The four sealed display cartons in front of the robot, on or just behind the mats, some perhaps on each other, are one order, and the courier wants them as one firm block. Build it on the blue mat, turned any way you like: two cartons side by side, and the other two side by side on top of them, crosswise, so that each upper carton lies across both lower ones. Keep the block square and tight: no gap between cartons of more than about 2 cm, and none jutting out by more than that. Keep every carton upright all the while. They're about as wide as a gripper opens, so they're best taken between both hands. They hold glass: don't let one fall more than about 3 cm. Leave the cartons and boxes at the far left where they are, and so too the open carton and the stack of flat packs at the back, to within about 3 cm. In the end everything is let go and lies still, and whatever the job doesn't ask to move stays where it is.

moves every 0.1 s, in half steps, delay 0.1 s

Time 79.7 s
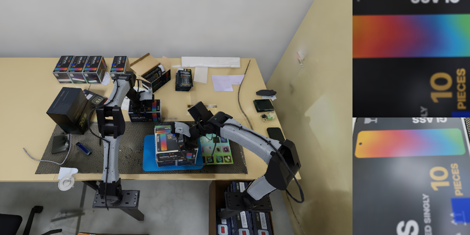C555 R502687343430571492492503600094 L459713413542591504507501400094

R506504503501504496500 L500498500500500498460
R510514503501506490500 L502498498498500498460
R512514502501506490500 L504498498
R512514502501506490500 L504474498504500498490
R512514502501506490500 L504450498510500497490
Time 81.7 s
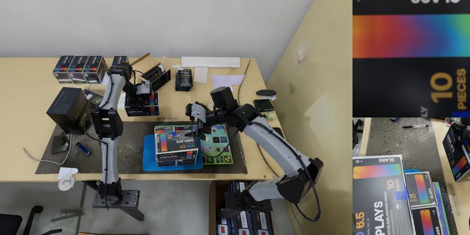C555 R514659352422559518509482598098 L458695410541590513508510401093

R564496514494524499500 L565426425496500497490
R564502514492524499500 L565440425492498497490
R543516505490516497500 L546464448492496497490
R543530505488516498500 L546474450492496497490
R547540506485518496500 L550476449492494499490
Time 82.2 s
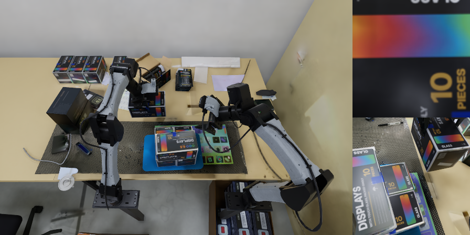C555 R526653357424557532524479595098 L468681398542590511507509401093

R560542513486522498500 L561470440492494499490
R543532507488516498500 L555472453
R541536505490516499500 L558472450
R543538507490518499500 L558478448496494499490
R556544515490522499500 L566482445496492499490
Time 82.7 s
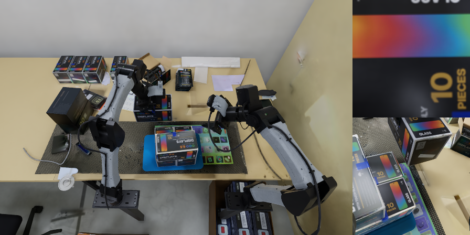C555 R535656360429558540535480591098 L477677388542590508508505400093

R540532513492516501500 L554486463498494498490
R536532514494516503500 L560494466500494498490
R538534515496518502500 L565502470502492498490
R551540518496522502500 L574508464500492498490
R536530514496516502500 L564504478504494498490
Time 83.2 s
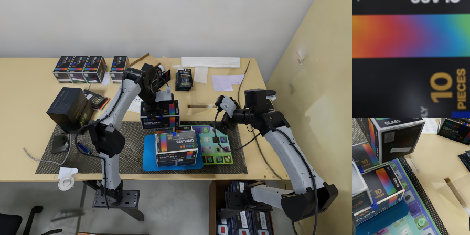C555 R545660363435558549547481586098 L487675377541591504509500400093

R532528512496514502500 L559512487505494495490
R526526513496510502500 L548524496507492495490
R530528512496512502500 L544530498508492497490
R525528509496510502500 L546526500510494497490
R517524506496506502500 L547516506511496495490
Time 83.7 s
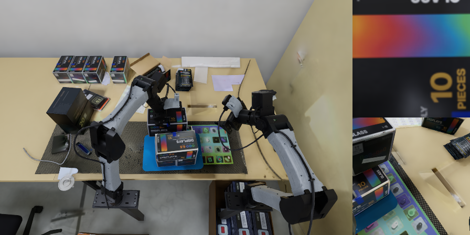C555 R552662366440558556555480581098 L495681371540592501510496401093

R515522504494504503500 L537512507511496493490
R513522504 L528508511511496495490
R510524503 L521508509511496495490
R506524501494498503500 L521508507511498495490
R504526500494496503500 L523510507511498495490
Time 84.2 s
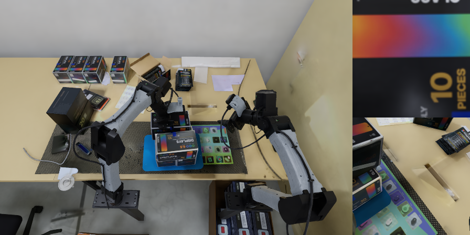C555 R556663368443557559560479578098 L498685369540592501511496401093

R502526498494494503500 L525510507511498495490
R500526498494492503500 L525506509511498495490
R496526497494492503500 L524502511511498495490
R491526495492492503500 L522502511510498497490
R489526493492492503500 L520500512510500497490
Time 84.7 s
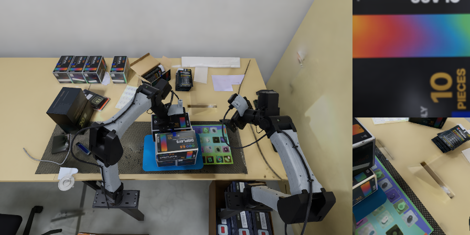C555 R558663369445557560561478576098 L498686368541591502512497401093

R489526493492492503500 L520500512510500497490
R489526493492492503500 L520500512510500497490
R489526493492492503500 L518500512510500497490
R489524495492492503500 L515500510508500497490
R492516497494494503500 L511498509506498497490
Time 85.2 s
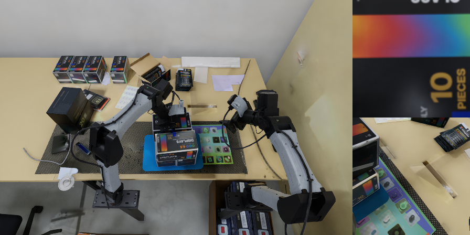C555 R558664368443558559560480578098 L500687368541591504511499401093

R494510499 L505498507
R498506498 L503496506
L500496504
hold
hold
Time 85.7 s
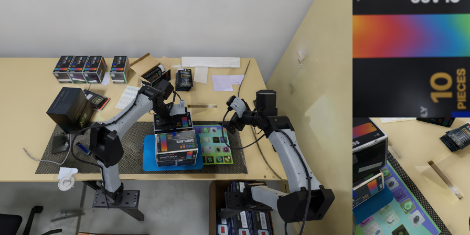C555 R557666368441558556558482579098 L501687369542591506512501401093

hold
L500500500
L500504500500500500490
L500504500500500500514
L500504500498500502506
L500504500498500502505
L498508498
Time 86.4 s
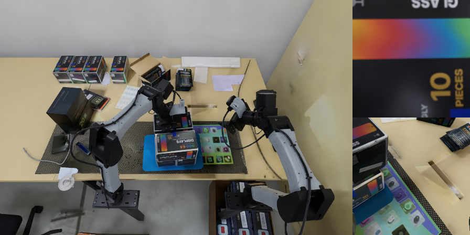C555 R557666368441558556558482579098 L501685369543590508512503401098

L498522498493500505500
L496528499491500507500
L496528499491500507500
L496528499491500507500
L498504498496500502500
L496480500504500500500
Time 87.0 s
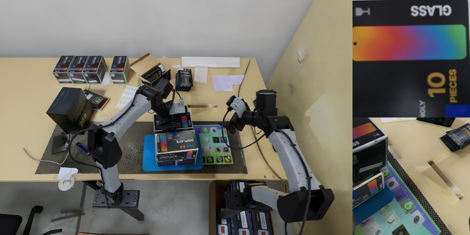C555 R557666368441558556558482579098 L501684369544589508512503401098

L496446500513500492500
L496420500521500489500
L496402500526500485500
L496386499532500482500
L482382504530494484500
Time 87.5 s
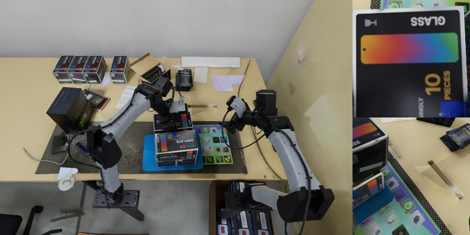C555 R557666368441558556558482579098 L502678370547588512512507401098

L471390508525490487500
L444404519521480489500
L416418523517472492500
L404436522515470494500
L413446517516474496500
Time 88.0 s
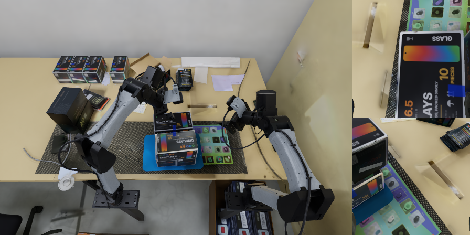C555 R557666368441558556558482579098 L496661373553580528521520404098

L433460510514480498500
L447476509512482499500
L455488508508486501500
L459492509508488501500
L463488511508490501500
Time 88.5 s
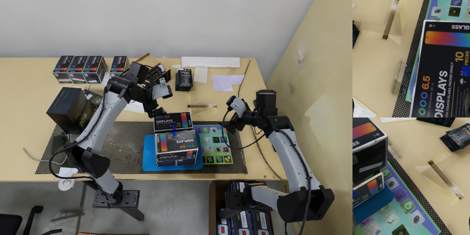C555 R557666368441558556558482579098 L487655375553576537530524408098

L463488511508490501500
L465486508510492501500
L467484506510494501500
L467482506510494501500
L472484503510496501500
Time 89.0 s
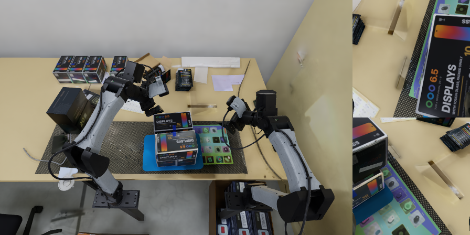C555 R557666368441558556558482579098 L483655378551576540534524409098

L478484501510498501500
L484484498508498501500
L483484496508498501500
L483484496508498501500
L483486496508498501500
L486486498508500501500
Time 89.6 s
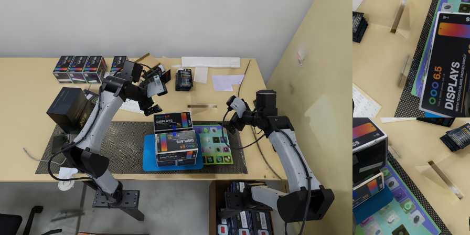C555 R557666368441558556558482579098 L482654378551576541536525410098

L490494499
L494504503
L499510504
L499508504
L500502504
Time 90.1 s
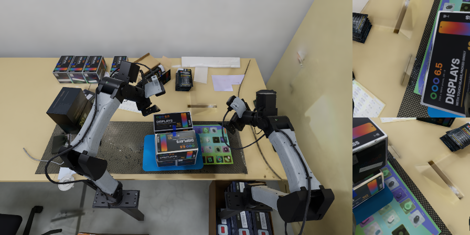C555 R557666368441558556558482579098 L480653377551575543535528411098

L500502504
hold
hold
hold
hold
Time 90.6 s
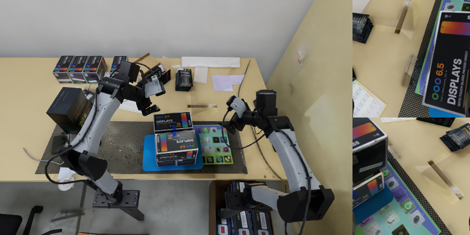C555 R557666368441558556558482579098 L480653378550574544535529411098

hold
hold
hold
hold
hold
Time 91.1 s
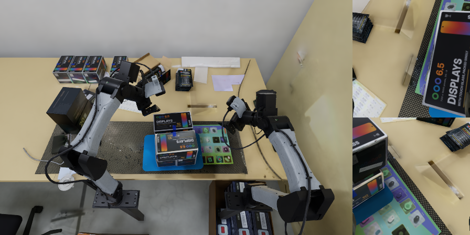C555 R557666368441558556558482579098 L480653378550575544535529411098

hold
hold
hold
hold
hold
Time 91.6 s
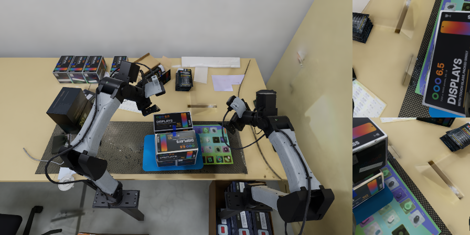C555 R557666368441558556558482579098 L480653378550575544535529411098

done
